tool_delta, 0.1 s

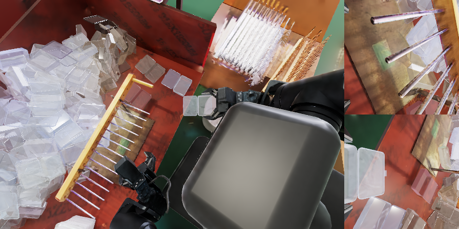R 130 736 244, -76 64 9, 1 -13 99, 86. L -144 721 11, -45 74 50, 73 -1 68, 106. Camera 798, 0 96 27, 100 0 0

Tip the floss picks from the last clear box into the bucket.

R538492554488515518487 L500500500500500500501
